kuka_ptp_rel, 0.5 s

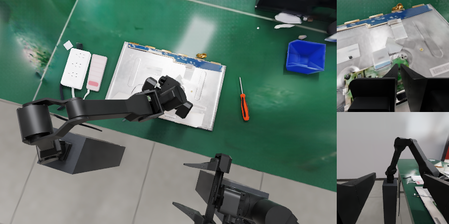R joints 68 24 20 5 -22 1, 40 -89 279, 1 100 3, 100 -1 -1, 85. L joints -54 115 66 -6 -23 -29, 328 12 28, 63 -19 -75, -30 -95 -1, 3. Camera 89 -39 781, 21 6 -98, 28 -96 0

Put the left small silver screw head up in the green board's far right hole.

L: PTP_REL {A1 -0.02, A2 -2.28, A3 1.25, A4 -3.50, A5 -0.01, A6 -0.01}
L: GRIP(1.0)
